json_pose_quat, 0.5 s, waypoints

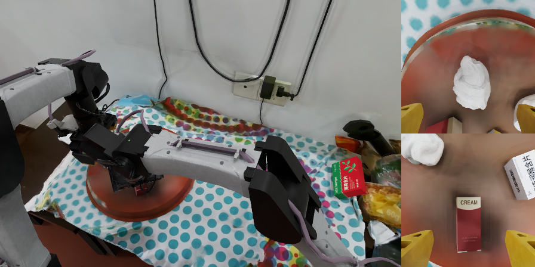R 265 161 108, 45 18 -88, 36 -93 -1, 63. L 343 272 118, -2 1 -100, 98 -19 -2, 81. Camera -97 -6 674, 66 1 -75, 1 -100 0
{"right": {"position": [0.265, 0.161, 0.108], "rotation": [0.050, -0.952, -0.176, -0.244], "gripper": 0.063}, "left": {"position": [0.343, 0.272, 0.118], "rotation": [0.010, -0.773, -0.635, 0.002], "gripper": 0.081}}

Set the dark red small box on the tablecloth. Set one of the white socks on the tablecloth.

{"right": {"position": [0.265, 0.161, 0.102], "rotation": [0.040, -0.952, -0.173, -0.250], "gripper": 0.062}, "left": {"position": [0.344, 0.267, 0.113], "rotation": [0.008, -0.772, -0.636, 0.007], "gripper": 0.080}}
